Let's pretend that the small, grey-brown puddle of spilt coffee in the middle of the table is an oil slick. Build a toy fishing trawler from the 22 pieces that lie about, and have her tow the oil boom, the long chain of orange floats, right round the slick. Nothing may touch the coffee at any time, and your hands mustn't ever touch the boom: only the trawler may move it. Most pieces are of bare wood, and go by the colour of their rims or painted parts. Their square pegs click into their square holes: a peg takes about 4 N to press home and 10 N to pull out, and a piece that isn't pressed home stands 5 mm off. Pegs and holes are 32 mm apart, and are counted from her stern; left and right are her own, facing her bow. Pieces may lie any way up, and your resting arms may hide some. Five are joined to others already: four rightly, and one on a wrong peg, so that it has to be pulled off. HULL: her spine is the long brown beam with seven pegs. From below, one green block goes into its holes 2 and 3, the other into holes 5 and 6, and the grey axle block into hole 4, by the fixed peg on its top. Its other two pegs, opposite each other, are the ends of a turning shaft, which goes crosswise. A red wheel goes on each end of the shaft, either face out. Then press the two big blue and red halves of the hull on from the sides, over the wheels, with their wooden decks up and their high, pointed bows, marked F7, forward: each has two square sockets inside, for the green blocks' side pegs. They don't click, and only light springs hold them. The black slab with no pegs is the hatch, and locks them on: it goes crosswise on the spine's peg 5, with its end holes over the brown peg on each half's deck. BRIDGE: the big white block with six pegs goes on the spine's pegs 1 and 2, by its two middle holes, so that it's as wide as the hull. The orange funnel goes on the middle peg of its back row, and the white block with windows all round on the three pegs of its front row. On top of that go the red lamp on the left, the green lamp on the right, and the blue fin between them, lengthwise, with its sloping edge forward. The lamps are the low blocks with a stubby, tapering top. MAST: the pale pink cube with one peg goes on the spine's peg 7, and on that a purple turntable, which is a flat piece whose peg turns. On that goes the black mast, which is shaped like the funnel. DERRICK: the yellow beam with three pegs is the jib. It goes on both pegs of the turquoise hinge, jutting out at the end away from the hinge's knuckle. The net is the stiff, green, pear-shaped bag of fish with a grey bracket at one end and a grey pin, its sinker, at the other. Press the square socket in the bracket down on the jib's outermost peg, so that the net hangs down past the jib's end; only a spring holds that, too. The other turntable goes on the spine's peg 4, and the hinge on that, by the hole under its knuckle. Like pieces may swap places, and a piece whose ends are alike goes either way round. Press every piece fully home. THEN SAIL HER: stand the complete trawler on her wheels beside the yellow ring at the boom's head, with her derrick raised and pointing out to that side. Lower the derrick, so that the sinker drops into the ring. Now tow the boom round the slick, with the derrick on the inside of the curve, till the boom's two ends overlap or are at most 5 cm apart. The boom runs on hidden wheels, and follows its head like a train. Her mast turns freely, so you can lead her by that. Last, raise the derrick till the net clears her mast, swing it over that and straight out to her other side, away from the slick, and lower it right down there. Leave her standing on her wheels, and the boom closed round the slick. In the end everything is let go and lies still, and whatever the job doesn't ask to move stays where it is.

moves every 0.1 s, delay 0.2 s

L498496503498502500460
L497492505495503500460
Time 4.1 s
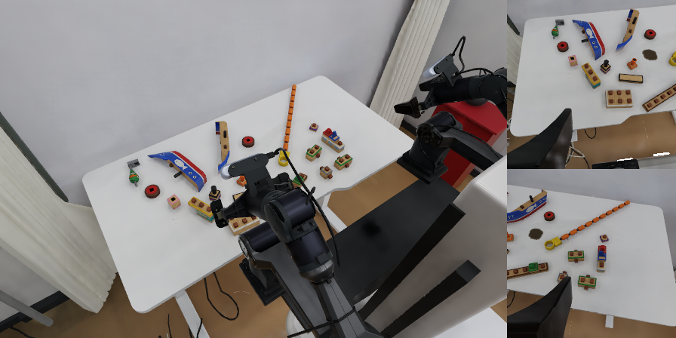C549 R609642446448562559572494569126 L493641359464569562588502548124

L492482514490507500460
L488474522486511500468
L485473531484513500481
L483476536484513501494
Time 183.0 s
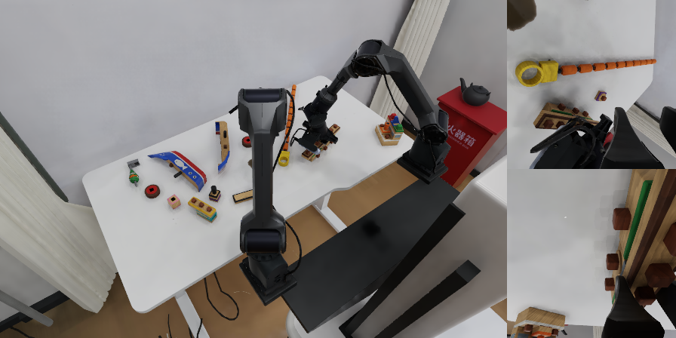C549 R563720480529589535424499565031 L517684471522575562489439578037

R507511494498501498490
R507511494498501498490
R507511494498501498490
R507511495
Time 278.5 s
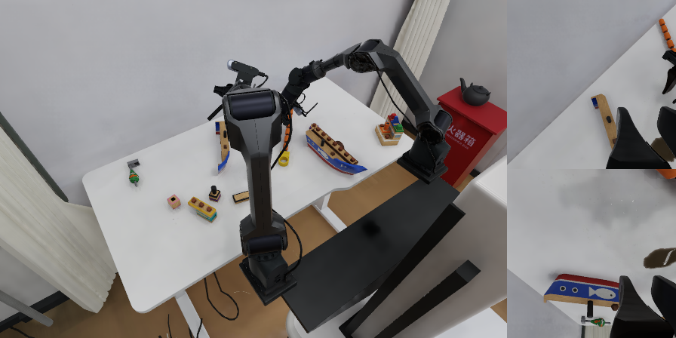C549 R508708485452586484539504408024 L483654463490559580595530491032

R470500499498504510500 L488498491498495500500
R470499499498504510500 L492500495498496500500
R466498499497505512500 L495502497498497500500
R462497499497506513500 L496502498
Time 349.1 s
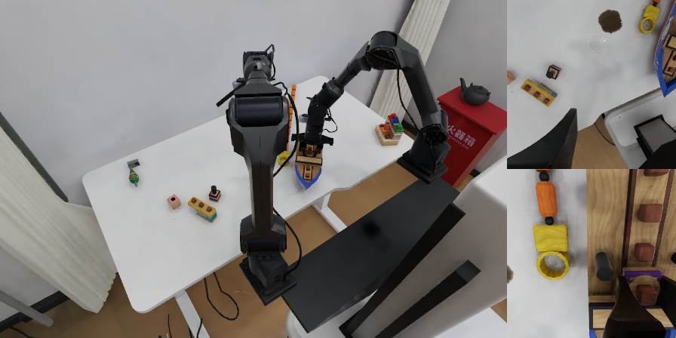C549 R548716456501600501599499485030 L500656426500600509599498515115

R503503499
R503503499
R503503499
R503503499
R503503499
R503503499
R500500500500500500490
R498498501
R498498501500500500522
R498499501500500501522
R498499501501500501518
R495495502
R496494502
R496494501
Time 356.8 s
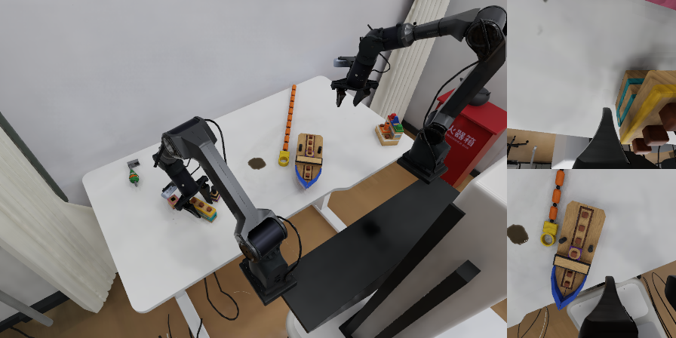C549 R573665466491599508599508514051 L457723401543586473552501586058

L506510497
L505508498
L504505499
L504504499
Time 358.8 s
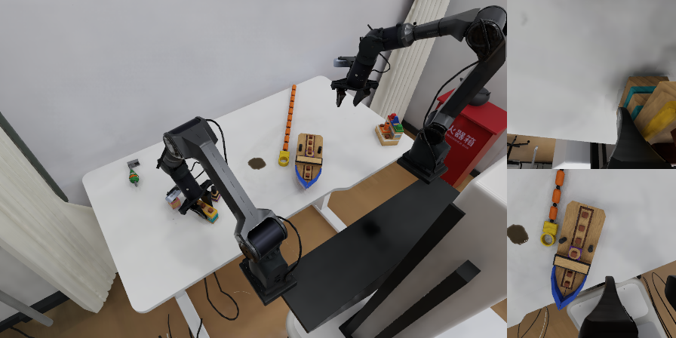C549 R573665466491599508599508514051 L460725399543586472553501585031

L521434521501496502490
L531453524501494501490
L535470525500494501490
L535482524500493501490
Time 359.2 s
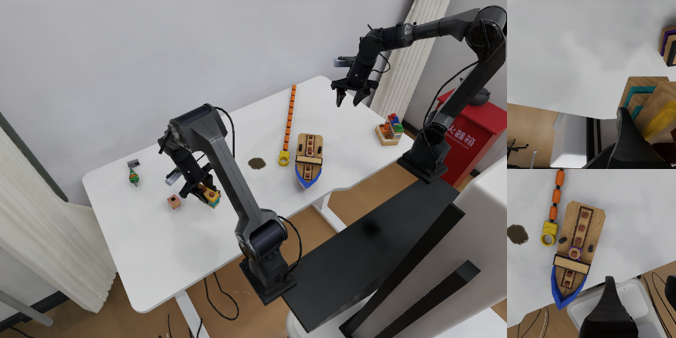C549 R573665466491599508599508514051 L463708405540588475552500585031

L525487518500494501490
L525489519502493501490
L527491521503493502490
L532492524503492502490
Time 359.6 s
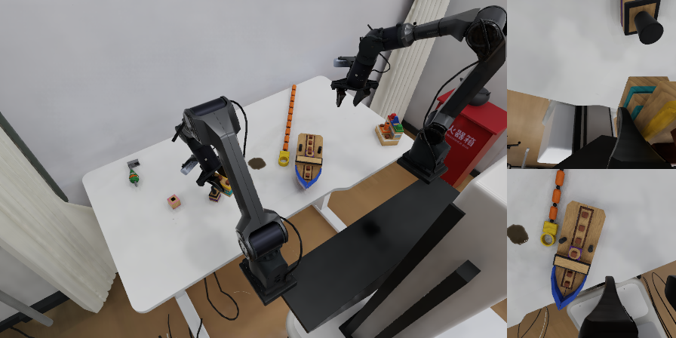C549 R573665466491599508599508514051 L475704411540588476549501587031

L524491521502494502490
L526491519502493501490
L529490519502493501490
L534490521503492501490
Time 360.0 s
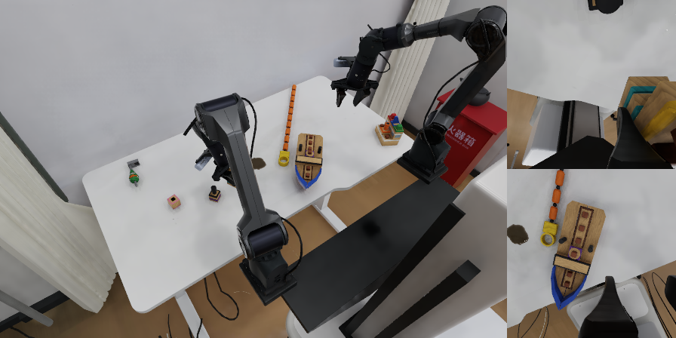C549 R573665466491599508599508514051 L484704417540589479546501589031

L527490518503493501490
L528490516502492500490
L531490516502492500490
L536489517502492500490
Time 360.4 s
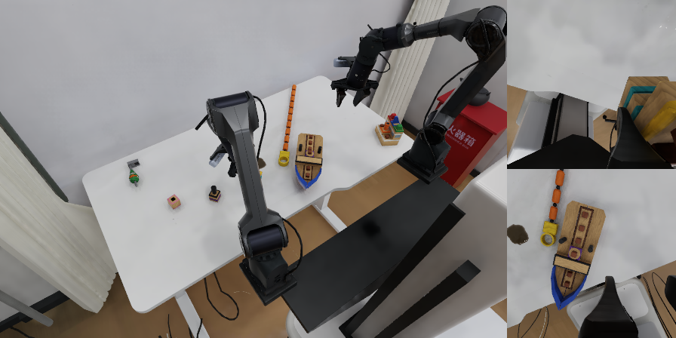C549 R573665466491599508599508514051 L496704422540590482541500591031

L528489514502493500490
L528489517502493499490
L529488520502492499490
L534488524502491499490
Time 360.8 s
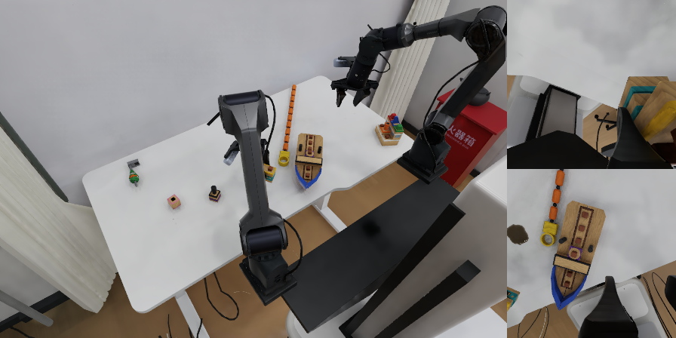C549 R573665466491599508599508514051 L508704425541590485536500593031

L527488523502492499490
L525489528502493498490
L525490532501493498490
L528490535501493497490
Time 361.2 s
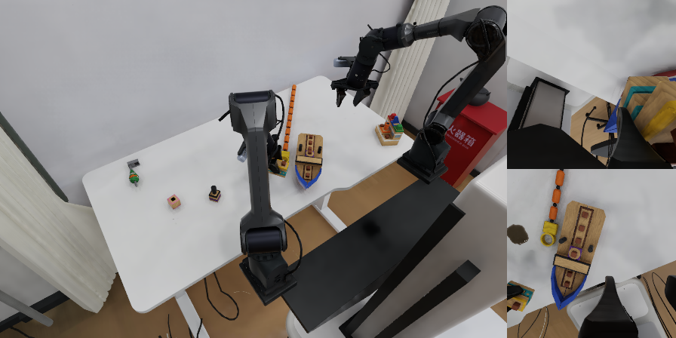C549 R573665466491599508599508514051 L518703430542590488530499595031

L523489527500494497490
L522488527499495497490
L523488530498495497490
L527487535499495496490
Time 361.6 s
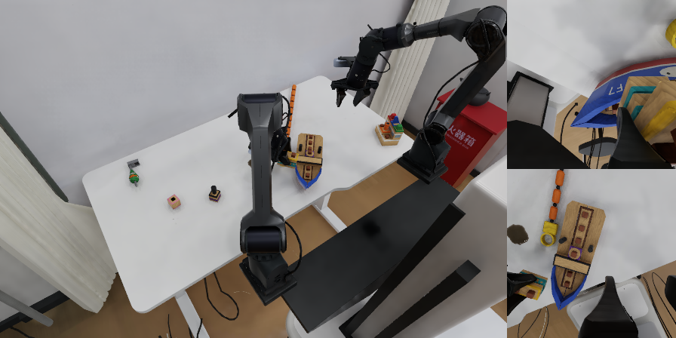C549 R573665466491599508599508514051 L526702438543590491525497597031

L521488527499496497490
L520489523498497497490
L520489521498497497490
L520489521498497497490
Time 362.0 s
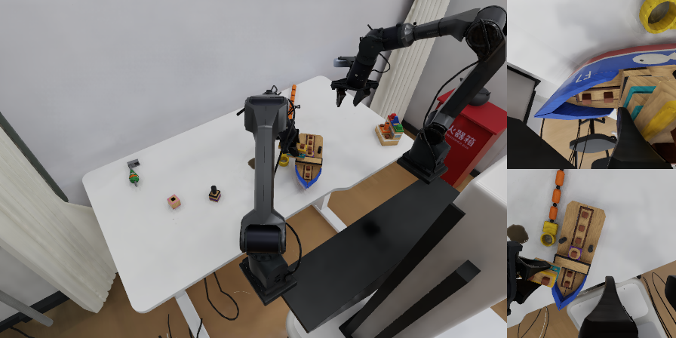C549 R573665466491599508599508514051 L535702449546589493521497598031

L518489518499497497490
L514489515499497497490
L509489512499498498490
L505493509
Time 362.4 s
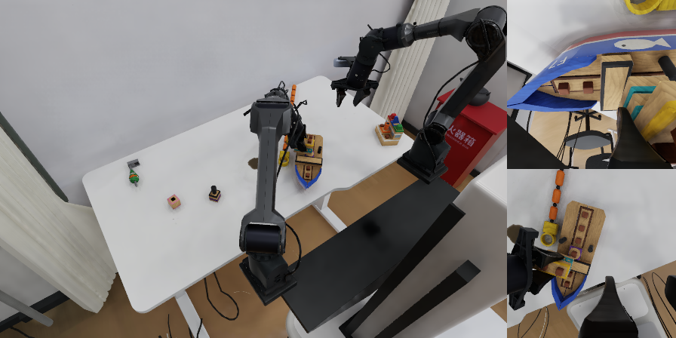C549 R573665466491599508599508514051 L541702454547588492519498598031

L502495507
L501498505
L500498505
L500497506
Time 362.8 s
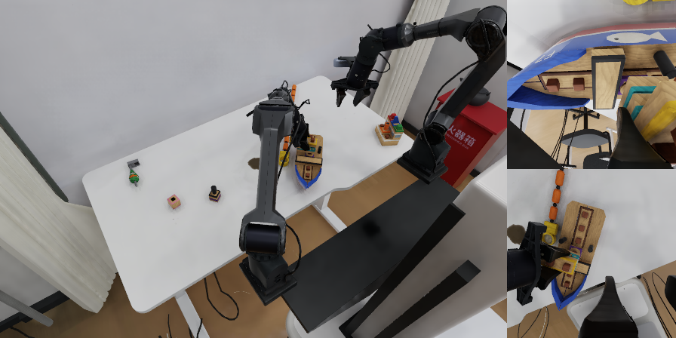C549 R573665466491599508599508514051 L544703456548587492518499598031

L500497507
L500494507
L499492506
L499492505
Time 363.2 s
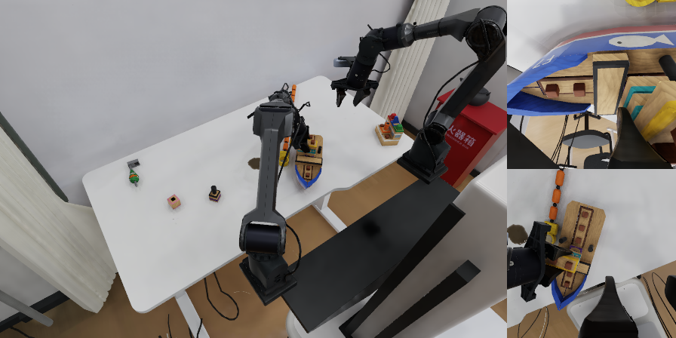C549 R573665466491599508599508514051 L545706456548587491518500598031

L499492505
L499492505
L499492506
L499493505
L498494503
L498496500
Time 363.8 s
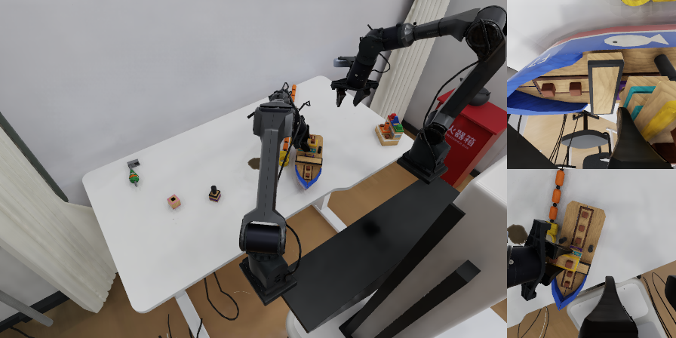C549 R573665466491599508599508514051 L545705457548587492518499598031

L498497500
L498498501
L498498501
L498498501
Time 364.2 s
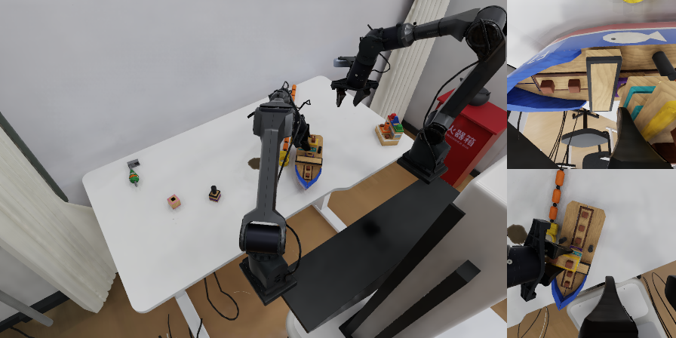C549 R573665466491599508599508514051 L545705457549587492518499598031

L499498501
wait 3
L498501501
L497503501
L497503501
L498503501
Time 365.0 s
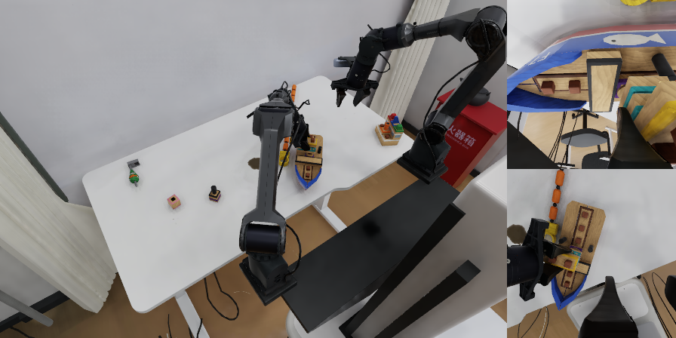C549 R573665466491599508599508514051 L545705457549587492517499598031

L499503500
L500504499
L500505499
L500506500
L500507500
L500508500
L500508500
L500508500
L500508500
L500508500
L500506501
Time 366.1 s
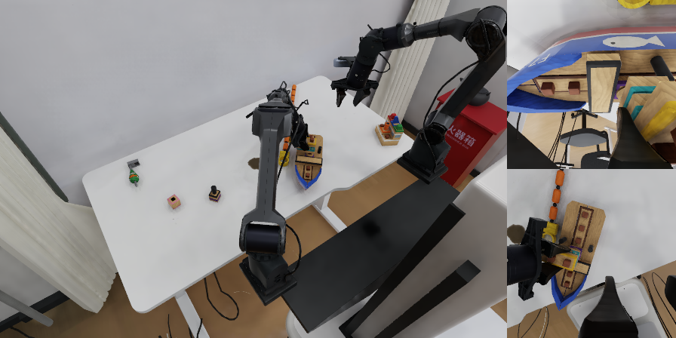C549 R573665466491599508599508514051 L544705457549587492517499599031

L500504501
L500503501
L500502501
hold
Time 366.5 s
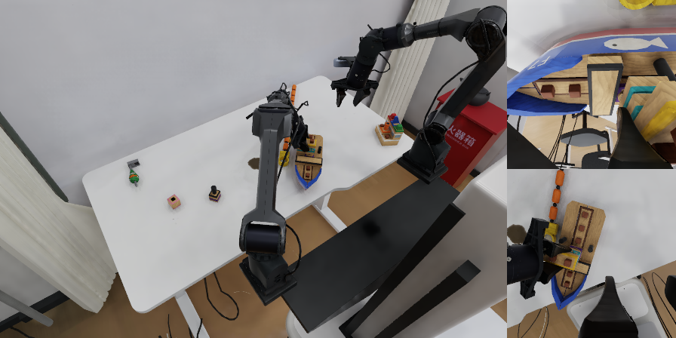C549 R573665466491599508599508514051 L544706457550586492517499599031

hold
hold
hold
hold
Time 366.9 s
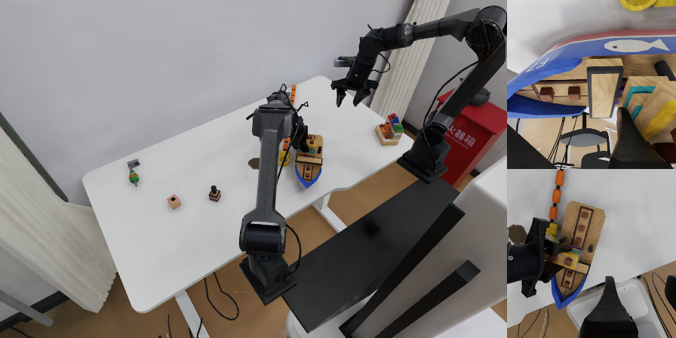C549 R573665466491599508599508514051 L544707457549587492517500599031

hold
L499503500500499500490
L499506500499499501490
L499507499
L498509497
L497511496498499501490
L496513495498500502490
L496514494497500502490
L496514494497500502490
L496513494497500502490
L496512494497500502490
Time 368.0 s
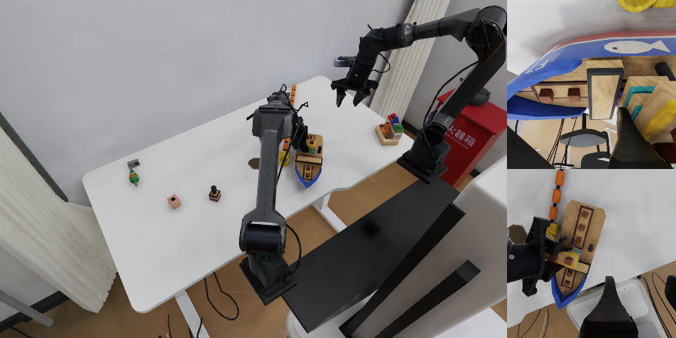C549 R573665466491599508599508514051 L544707458549587492517499599031

L496512494497499502490
L496512494497499502490
L496512493497500502490
L497512494
L497510495
L497507496
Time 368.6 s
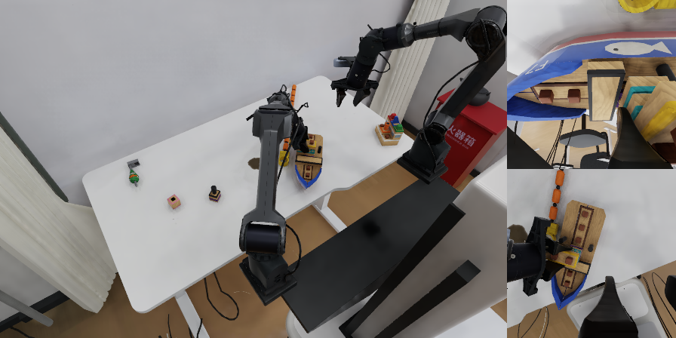C549 R573665466491599508599508514051 L544708458549587492517500599031

L497507496
L497507496
L497507496
L497507496
L497507496
L498506496
L498506496
L498506496
L498506496
L498506496
L500500499500499500490
L502493502501499499490
L501494501501496499490
L501495500500494499490
L501496500500488499490
L501496500500483498490
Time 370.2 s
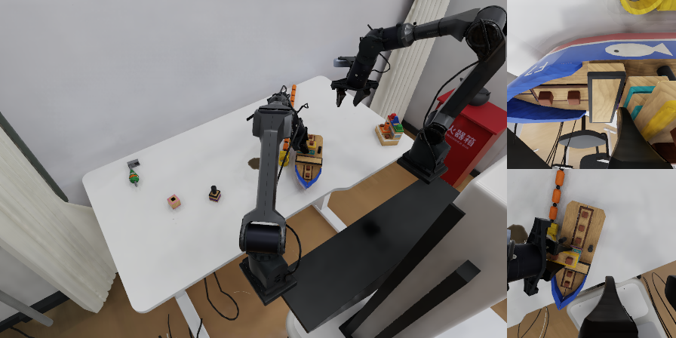C549 R573665466491599508599508514051 L544708457549587492515500599031

L501496499501478498490
L501496499501477499490
L501496499500476499490
L501496499500476499490
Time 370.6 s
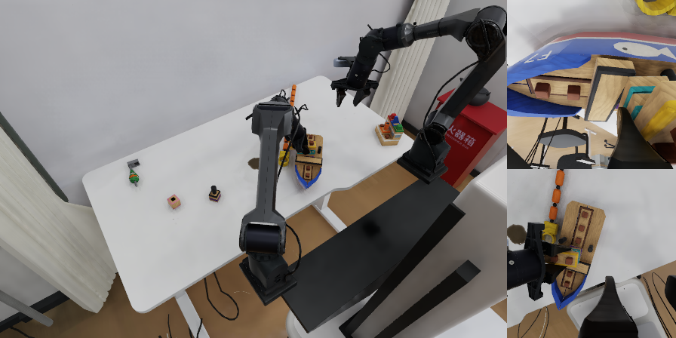C549 R573665466491599508599508514051 L544708457550587502497500600031

L501496500501476499490
L501496500501477498490
L501496500501482498490
L501496501501486499490
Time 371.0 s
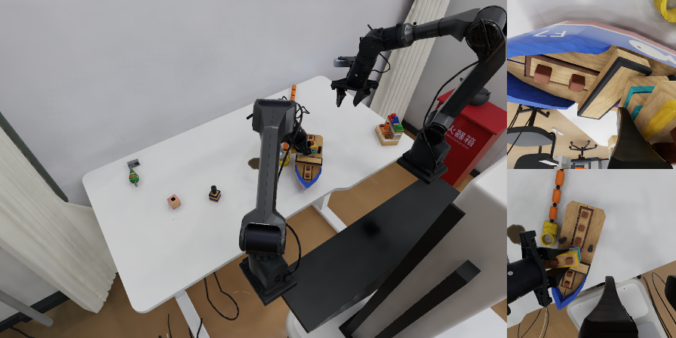C549 R573665466491599508599508514051 L544708456547587514472500596031

L501496501501491499490
L500496502501494499490
L500496502501497499490
L500496502
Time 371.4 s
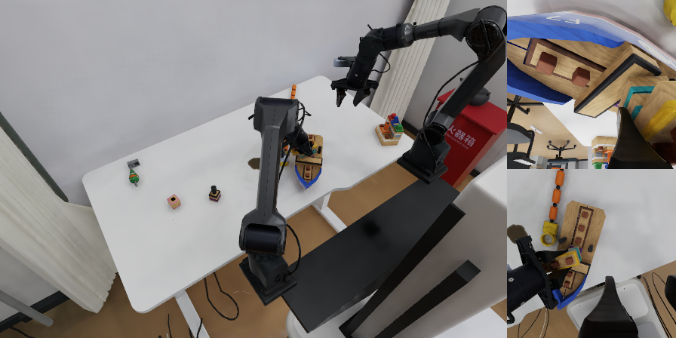C549 R573665466491599508599508514051 L544708455545587520460499592031

L500496502
L500496502
L500496502
L500496502
L500496502
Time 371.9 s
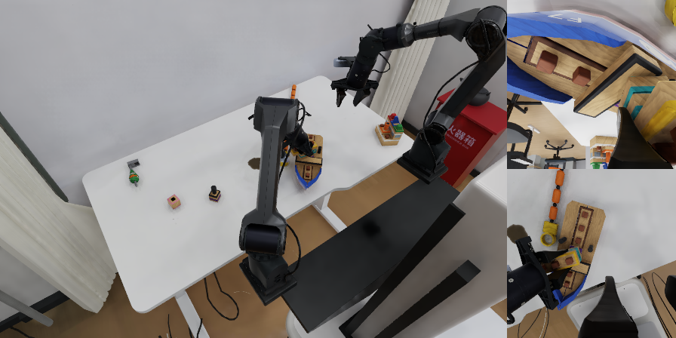C549 R573665466491599508599508514051 L544708455545587521459499591031

L500497501
L500497501
L500497501
L500497501
L500497501
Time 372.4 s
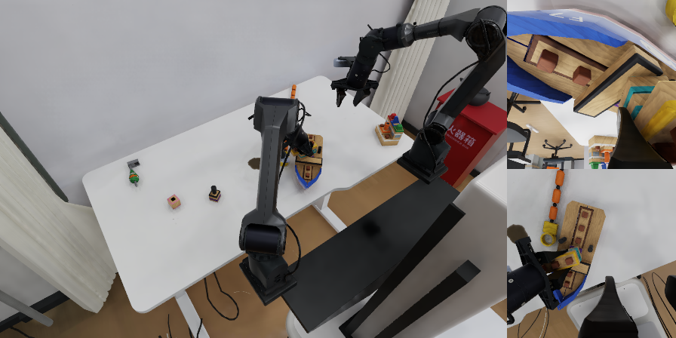C549 R573665466491599508599508514051 L544708455545587521458499591031

L500497501
L500497501
L500498501
L500498501
L500498501
L501498501
L501498501
L501498501
L500498501
L500498501500500500522
L500499501500500500522
L501499501500500500518
L503499500
L503499500
L503499500
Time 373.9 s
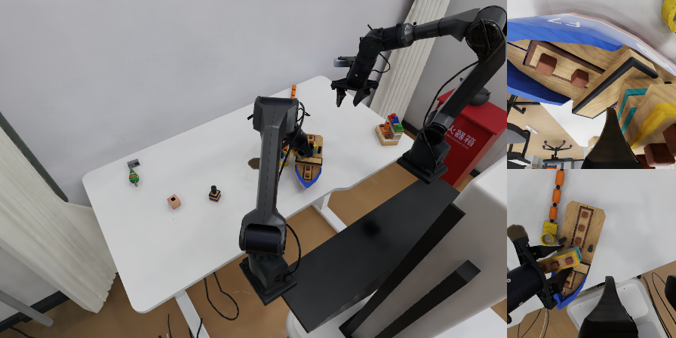C549 R573665466491599508599508514051 L543708455544587522457499590052

L503499500
L503499501
L503499501
L502499501
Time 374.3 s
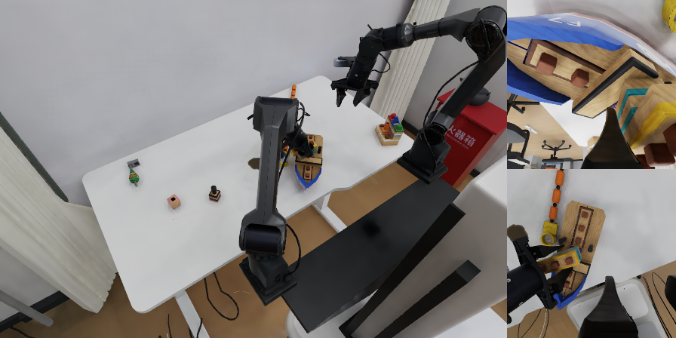C549 R573665466491599508599508514051 L543708455544587522457499590052

hold
hold
hold
R502504505501498498540 L496492497
R505507509502496496540 L492484495
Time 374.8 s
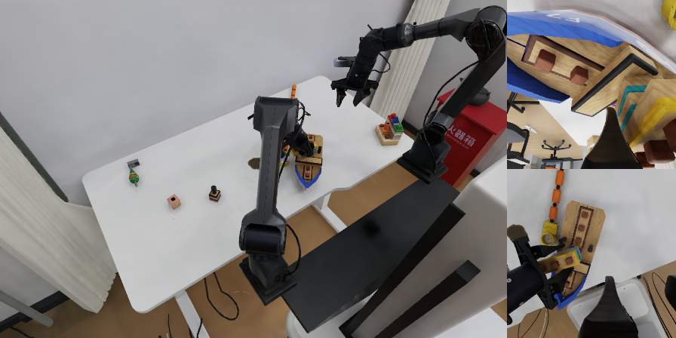C549 R573665466491599508599508514051 L544708456544587522457499590052

R512515518503491492540 L488479492
R518521526505486488536 L485479489
R522526530505483486523 L487488489497500499500
R523527531505481485509 L492497491497500499500
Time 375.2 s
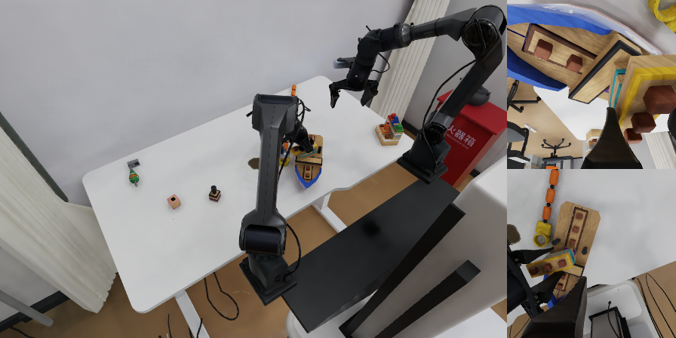C549 R574667468494600508599505516098 L543703456544586524458496590052

R516519523504486490500 L495502492497500499500
R516518522503485490500 L497504492497500500500
R519521524502483488500 L497503493497500500500
R524525526500480486500 L497503493497500500500
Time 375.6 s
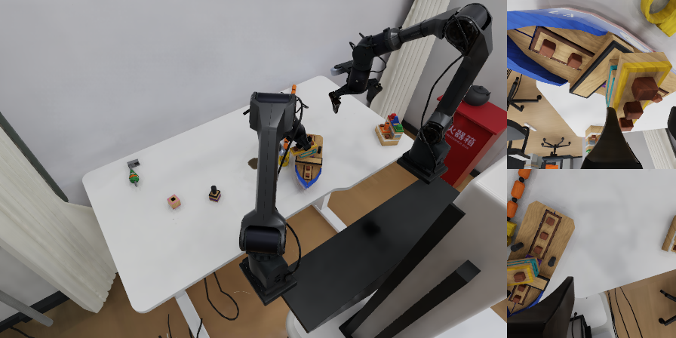C549 R582675477508599512593488534121 L540699456544586524457496590052

R526526526499479485500 L497503494
R527525525498479486500 L498502497
R527525523497478487500 L499501499
R527525521496478487500
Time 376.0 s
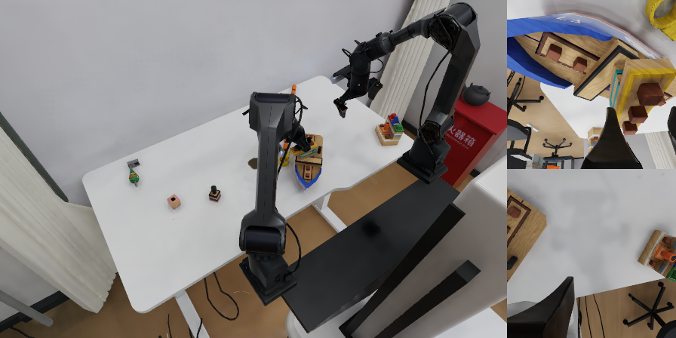C549 R590683484520597513582476552121 L540700454544587522458498591052

R527525519495478487500
R527525517494478488500
R527525515493478489500
R527524513492478489500
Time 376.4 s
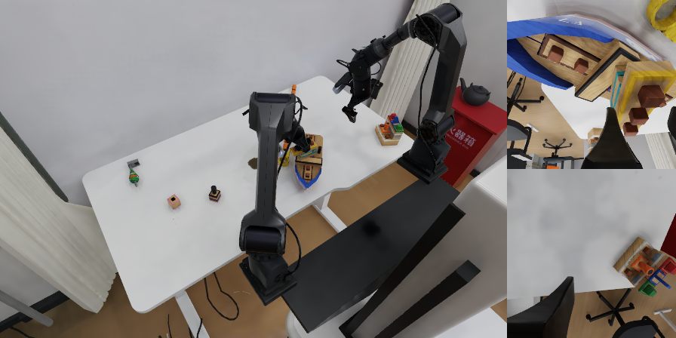C549 R599691491531594513565469570121 L540700454544587522457499591052

R527524512491478489500
R527524510490478490500
R527525508489478491500
R526525506488478492500
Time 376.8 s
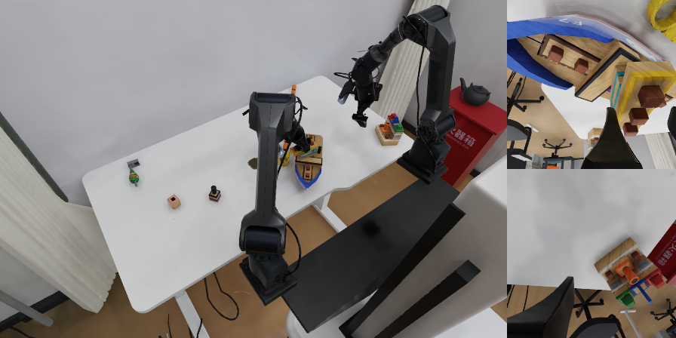C549 R608698495539591513543470585121 L540700454544587522457499590052

R525525504487479492500
R524524502487480493500
R521522501488481494500
R516517502491485496500
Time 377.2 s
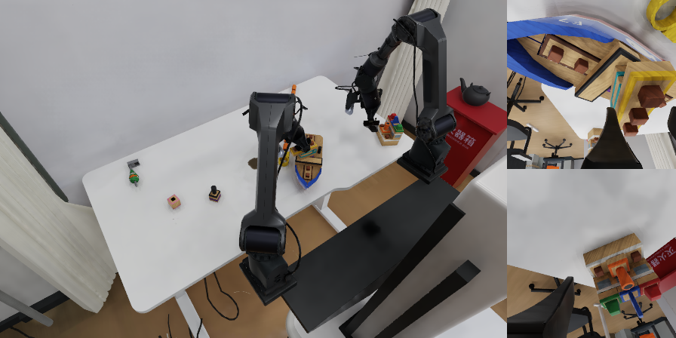C549 R616705496544589510524478595121 L540700454544587522457499590052

R513515500492487497500
R511513499493489498500
R510512499493490498500
R508510498494491499500
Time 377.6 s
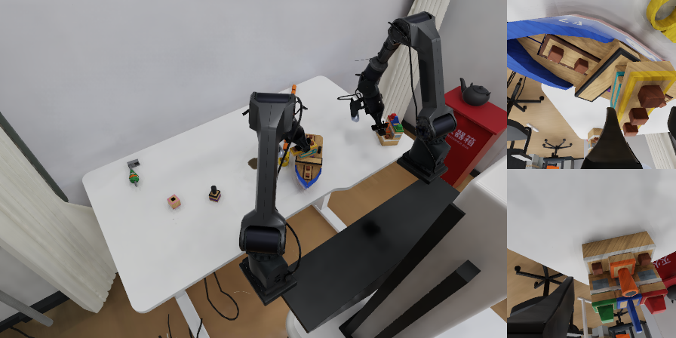C549 R622711497548588507506489599121 L540700454544587522457499590052

R507508499495493499500
R506508499496493499500
R506508498496493499500
R506509498495493499500
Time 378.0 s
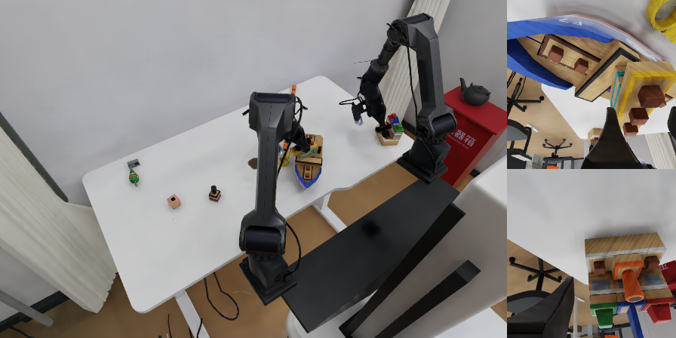C549 R625714496549587505498495600121 L540700454544587522457499590052

R505507498496495499500
R503505498497496500500
R501503499499497500500
R500503499
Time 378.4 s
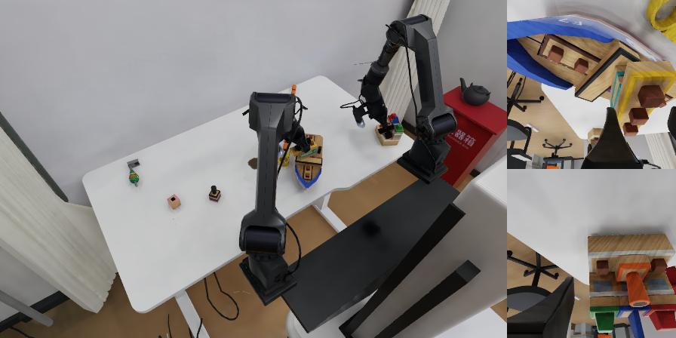C549 R626716496549587505493499600121 L540700454544587522457499590052

R500503499
R500502499
R499502499
hold
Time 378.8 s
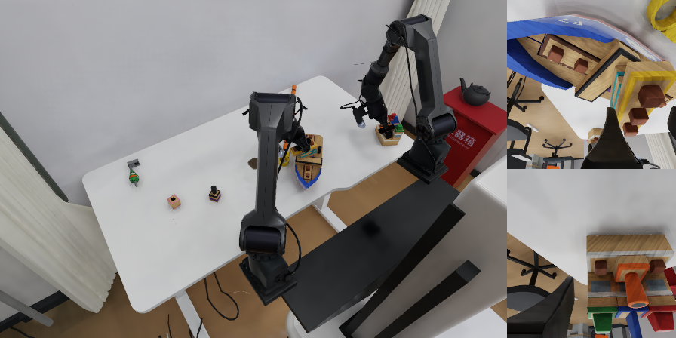C549 R627716496549587505491499600121 L540700454544587522457499590052

hold
hold
hold
R503507500
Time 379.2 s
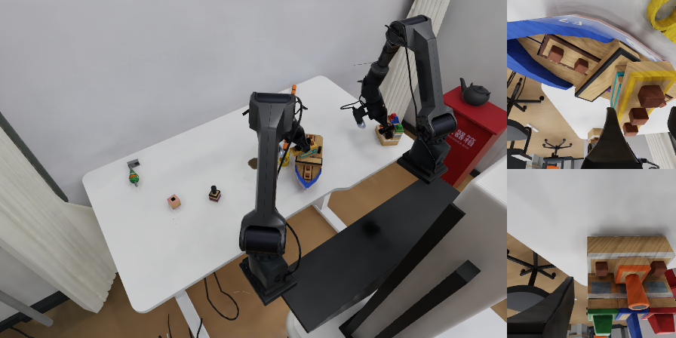C549 R627716496549587505491499600121 L540700454544587522457499590052

R507513500
R510517500
R511517501
R510515501500501500500
R508512501
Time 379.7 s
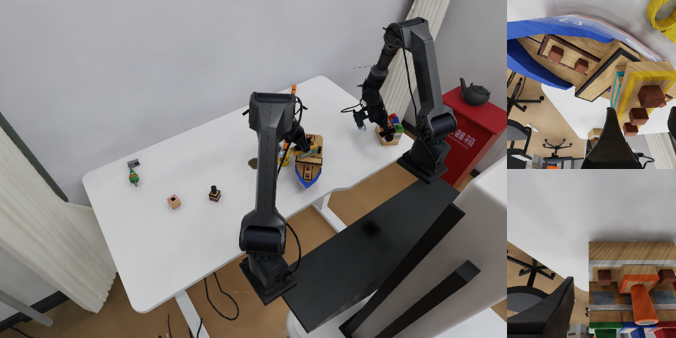C549 R628721496549587506490499599121 L540700454544587522457499590052

R507509502
R506508503
R506508503
R506507503
